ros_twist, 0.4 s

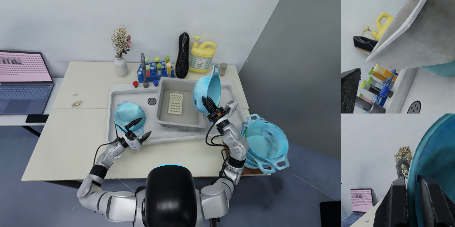R 358 -153 343, 82 52 26, 58 -72 -39, 7. L 337 94 153, 64 -76 8, -42 -44 -79, 81. Camera -21 27 868, 51 -7 -86, -4 -100 5

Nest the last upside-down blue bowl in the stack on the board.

right_twist: {linear: {x: -0.076, y: -0.101, z: 0.028}, angular: {x: -0.39, y: -0.15, z: -0.19}}
right_gripper: {position: 0.000}
left_twist: {linear: {x: 0.007, y: 0.021, z: -0.032}, angular: {x: 0.44, y: 0.07, z: -0.14}}
left_gripper: {position: 0.082}
